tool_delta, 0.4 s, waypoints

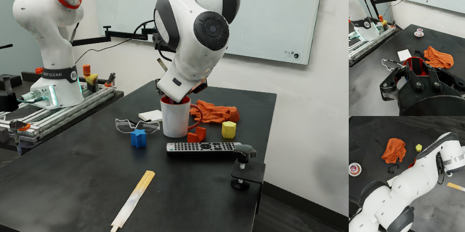R 4 259 793, -19 60 78, 97 2 22, 48. Camera 387, 0 38 92, 100 0 0

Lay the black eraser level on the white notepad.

R498501500499499499460
